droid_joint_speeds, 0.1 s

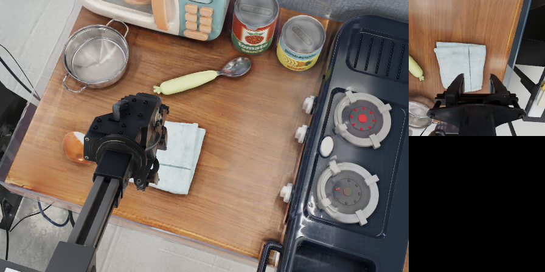R joints 9 3 30 2 57 -91, 265 42 82, -1 1 -100, -99 -14 1, 45. Camera 84 -92 771, 32 11 -94, 32 -95 0

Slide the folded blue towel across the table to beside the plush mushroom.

[-0.01, -0.01, 0.03, 0.00, -0.01, -0.01, 0.20]
